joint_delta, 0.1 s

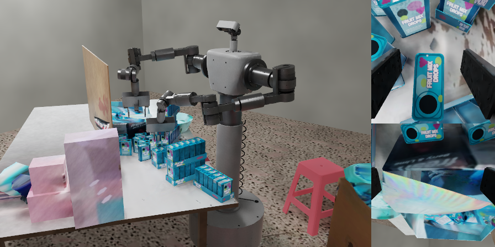R joints -7 68 8 -78 78 119 -10, 449 -380 238, -19 -38 -90, 90 -43 -1, 94. L joints 8 111 14 -52 -118 52 52, 392 -198 133, -23 -52 -82, -91 40 0, 55. Camera 1334 1479 922, -53 -78 -34, -83 56 0

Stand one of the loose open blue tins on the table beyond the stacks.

L514507506522496499518499
